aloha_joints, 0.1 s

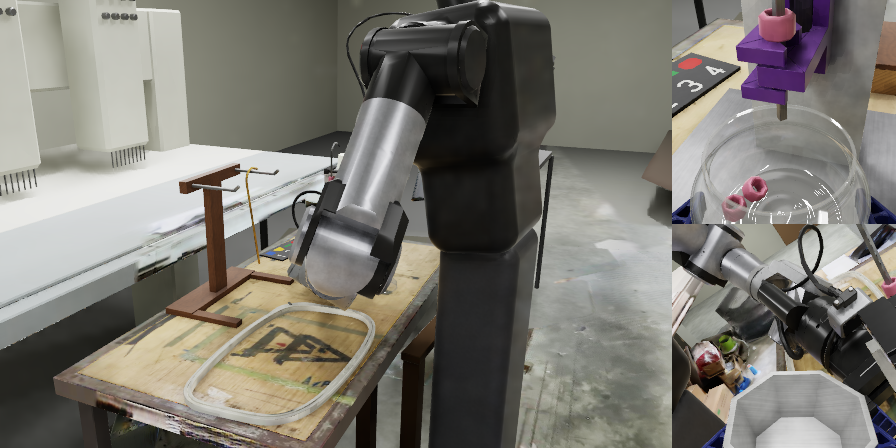R joints -47 -85 73 -97 6 -72 -6, 235 -144 223, -18 98 -14, 85 8 -52, 58. L joints -7 40 -52 -100 -11 -11 59, 288 -32 39, 48 -85 -21, -87 -49 0, 72. Camera -344 993 497, 49 -82 -30, -86 -52 0
[-0.124, 0.700, -0.914, -1.754, -0.193, -0.187, 1.030, 0.69, -0.821, -1.489, 1.279, -1.697, 0.106, -1.249, -0.106, 0.56]

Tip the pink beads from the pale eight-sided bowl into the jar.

[-0.127, 0.701, -0.916, -1.748, -0.191, -0.187, 1.028, 0.30, -0.829, -1.489, 1.254, -1.654, 0.121, -1.282, -0.177, 0.49]
